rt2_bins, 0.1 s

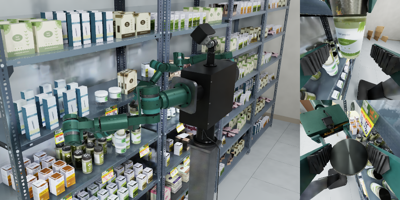R 369 101 374, 17 74 -65, 97 -23 -1, 66. L 350 154 305, 29 -93 -24, -95 -30 0, 80. Camera -710 1447 1041, 55 -76 -34, -81 -58 0

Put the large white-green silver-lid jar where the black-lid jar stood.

0 130 126 128 128 128 127 86 128 128 129 128 128 128 1
